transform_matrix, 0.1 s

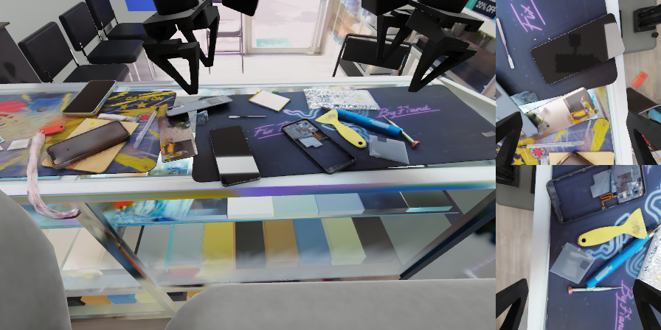R 441 -188 173, -3 17 -99, 98 18 0, 89. L 440 130 173, -3 -17 -98, -99 17 0, 89. Base. Camera 65 62 356, 68 -1 -73, -2 -100 0
right matrix: -0.175 0.984 -0.025 0.441 0.970 0.177 0.167 -0.188 0.168 0.005 -0.986 0.173; gripper: 0.089
left matrix: -0.168 -0.986 -0.027 0.440 -0.970 0.170 -0.173 0.130 0.175 -0.003 -0.985 0.173; gripper: 0.089
base: 0.000 0.000 0.000

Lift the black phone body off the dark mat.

right matrix: -0.175 0.984 -0.025 0.441 0.970 0.176 0.166 -0.188 0.168 0.005 -0.986 0.173
left matrix: -0.166 -0.986 -0.025 0.440 -0.970 0.168 -0.174 0.130 0.176 -0.004 -0.984 0.173
base: 0.009 0.004 0.000
